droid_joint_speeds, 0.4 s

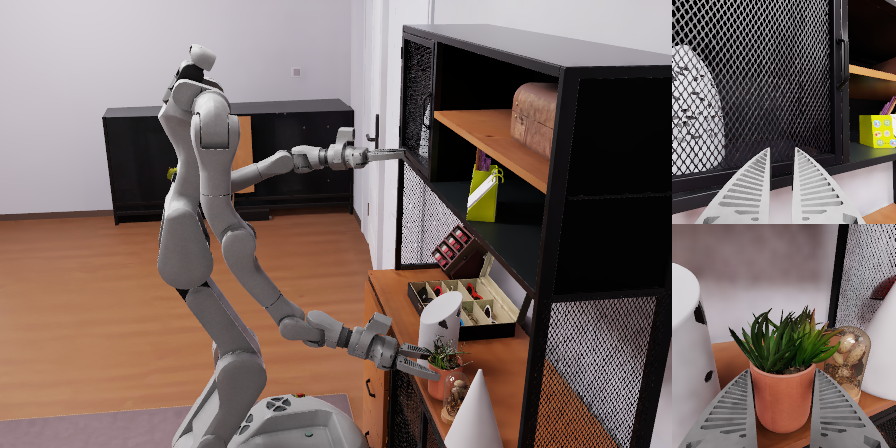R joints -73 -4 7 -40 11 39 -10, 400 -439 78, 88 -41 -24, -42 -91 0, 80. L joints 85 11 -6 -125 -16 15 -25, 474 126 516, 87 -47 11, -48 -88 1, 29. Base. Camera -207 -1864 1039, 21 91 -34, 97 -23 0

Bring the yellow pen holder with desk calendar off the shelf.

[0.02, 0.00, 0.00, 0.08, 0.01, 0.05, 0.02, 0.19, 0.00, 0.00, 0.00, 0.00, 0.00, 0.00, 0.00, 0.75, 0.000, 0.000, 0.000]
